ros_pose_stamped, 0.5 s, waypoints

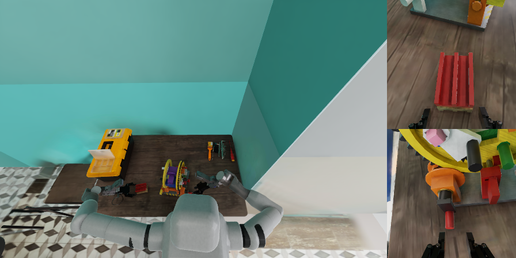R 297 -3 63, -9 73 -68, 95 -14 -27, 30. L 311 467 31, 22 -77 -60, -96 -27 -1, 69. Camera -48 -1 1192, 64 1 -77, 0 -100 -1
right_pose: {position: {x: 0.2965, y: -0.0029, z: 0.0632}, orientation: {x: -0.725, y: -0.561, z: -0.203, w: 0.343}}
right_gripper: {position: 0.0302}
left_pose: {position: {x: 0.3115, y: 0.4674, z: 0.0314}, orientation: {x: 0.711, y: -0.542, z: 0.358, w: 0.269}}
left_gripper: {position: 0.0694}

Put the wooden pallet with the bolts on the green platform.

right_pose: {position: {x: 0.2965, y: -0.0027, z: 0.0631}, orientation: {x: -0.725, y: -0.561, z: -0.203, w: 0.343}}
left_pose: {position: {x: 0.3134, y: 0.4583, z: 0.0177}, orientation: {x: 0.703, y: -0.554, z: 0.352, w: 0.275}}
left_gripper: {position: 0.0583}
